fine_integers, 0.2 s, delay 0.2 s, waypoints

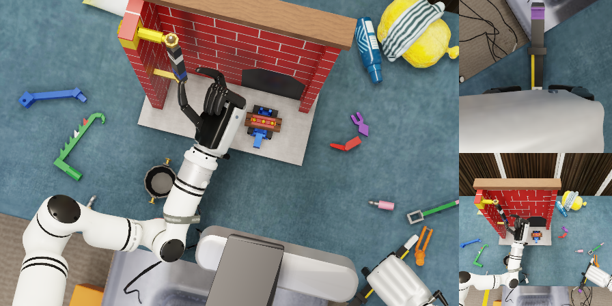R 223 -334 47, -2 2 -100, 53 85 1, 36, tips -13 71 129, -12 129 135, -17 90 80, -35 89 75, -54 94 72. L 496 119 320, 58 77 26, 80 -60 1, 28, tips 21 70 129, 23 121 135, 24 86 78, 40 87 71, 58 93 65. Camera 195 -17 1360, 17 4 -98, 21 -98 0
22314,-33447,4665,-8573,-29938,-219,3644,-1287,7122,12930,-1167,12933,13537,-1713,8969,8040,-3490,8900,7532,-5402,9440,7213,49572,11899,31991,-14046,-7088,-18430,2764,2066,7044,12912,2347,12059,13511,2368,8567,7845,4045,8704,7084,5810,9350,6463

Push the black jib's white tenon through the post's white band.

22235,-33281,3300,-8568,-29943,-260,4285,-1288,7175,12919,-1164,12881,13524,-1716,8968,8049,-3490,8900,7532,-5400,9440,7210,49585,11912,32034,-14005,-7115,-18412,3412,2065,7077,12904,2346,12026,13500,2368,8567,7845,4042,8704,7077,5810,9350,6463
